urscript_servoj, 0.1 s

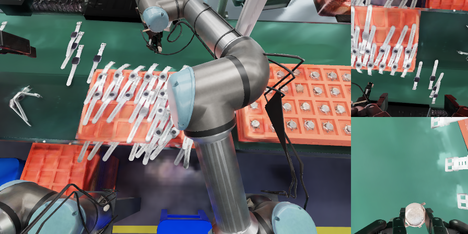R joints 111 -36 49 -104 -95 -49, 735 95 53, 4 -7 -100, -94 34 -6, 33. L joints 73 -127 111 -102 -82 -15, 368 370 416, 49 0 -87, -1 100 0, 88. Camera 76 -5 737, 39 1 -92, 1 -100 -1
servoj([1.9342, -0.6297, 0.8561, -1.8065, -1.6499, -0.8585]) # right
rq_move(160) # right
servoj([1.2793, -2.2148, 1.9398, -1.7852, -1.4320, -0.2665]) # left
rq_move(0) # left

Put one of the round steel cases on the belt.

servoj([1.9347, -0.6263, 0.8649, -1.8178, -1.6499, -0.8582]) # right
rq_move(226) # right
